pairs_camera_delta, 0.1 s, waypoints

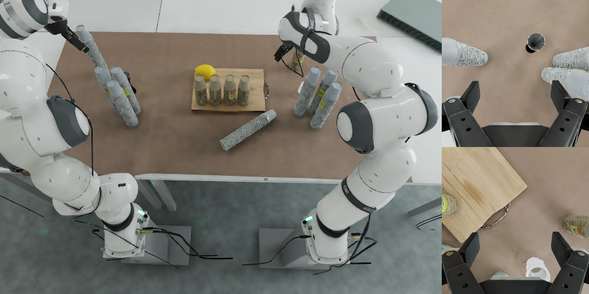R 253 -380 1214, -19 27 94, 67 -67 33, 83. L -518 -381 1105, 22 23 95, 66 67 -32, 83. Camera 1130, -1 -44 -90

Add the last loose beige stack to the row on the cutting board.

R: position x=+28 y=-21 z=+17 rotation rx=-0.2 ry=+0.4 rz=-0.3 grip=-1 | L: position x=-18 y=-24 z=+18 rotation rx=-0.6 ry=-2.0 rz=-4.7 grip=+1
